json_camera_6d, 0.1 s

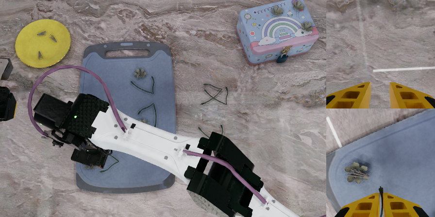R -147 94 843, -7 32 95, 29 -90 32, 3. L -349 4 804, 3 23 97, 100 8 -5, 19. Camera 871, -2 -36 -93
{"right": {"position": [-0.147, 0.094, 0.843], "rotation": [-0.953, -0.301, 0.031, 0.294, -0.900, 0.323], "gripper": 0.003}, "left": {"position": [-0.349, 0.004, 0.804], "rotation": [0.084, -0.970, 0.227, 0.996, 0.076, -0.046], "gripper": 0.019}}

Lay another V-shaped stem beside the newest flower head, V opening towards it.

{"right": {"position": [-0.147, 0.094, 0.843], "rotation": [-0.953, -0.301, 0.030, 0.294, -0.900, 0.323], "gripper": 0.000}, "left": {"position": [-0.349, 0.004, 0.804], "rotation": [0.084, -0.970, 0.227, 0.996, 0.076, -0.046], "gripper": 0.019}}
